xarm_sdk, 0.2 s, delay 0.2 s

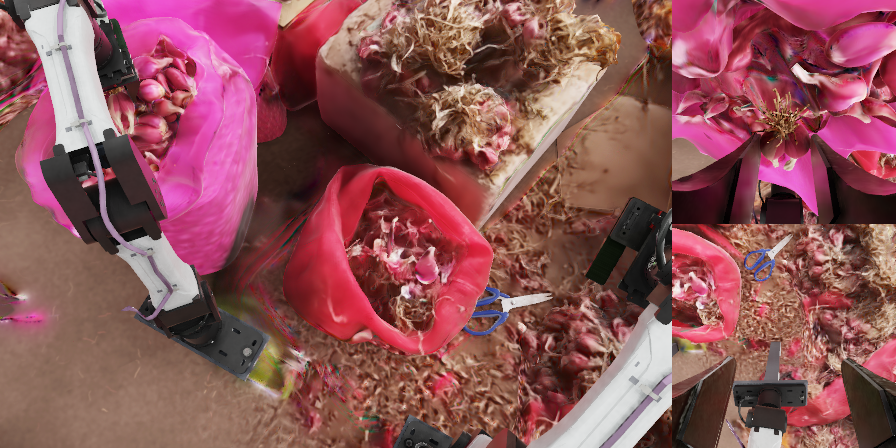R 272 -278 618, 47 -2 -88, -2 -100 1, 87. L 218 476 506, 13 14 -98, 76 -65 1, 39. Camera -68 -54 1385, 29 16 -94, 48 -88 0
right.set_servo_cartesian([272.1, -277.8, 618.0, 179.2, -28.0, -0.9])
right.set_gripper_position(850)
left.set_servo_cartesian([218.4, 476.0, 506.5, 179.5, -10.9, 49.7])
left.set_gripper_position(378)

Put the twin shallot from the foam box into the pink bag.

right.set_servo_cartesian([271.8, -277.6, 618.1, 179.3, -28.0, -0.9])
left.set_servo_cartesian([213.7, 487.6, 483.4, 180.2, -13.7, 48.2])
left.set_gripper_position(317)
